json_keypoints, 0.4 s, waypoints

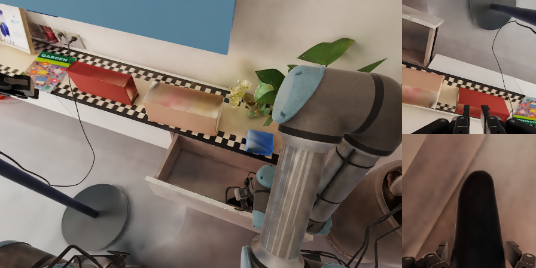R 293 -226 80, 0 0 -100, 98 18 0, 80. L 378 371 677, 49 2 -87, 0 100 2, 18. Camera 66 -3 1018, 52 -1 -85, 0 -100 1
{"right": {"points": [292.4, -226.7, 200.3, 243.6, -235.4, 80.2, 341.6, -217.4, 80.4]}, "left": {"points": [319.3, 369.3, 781.5, 377.7, 390.5, 677.0, 377.7, 352.3, 676.3]}}

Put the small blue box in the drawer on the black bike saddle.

{"right": {"points": [293.6, -226.8, 222.2, 243.6, -235.1, 102.5, 342.2, -217.7, 102.0]}, "left": {"points": [319.4, 369.3, 781.5, 377.7, 381.6, 676.9, 377.7, 361.3, 676.5]}}
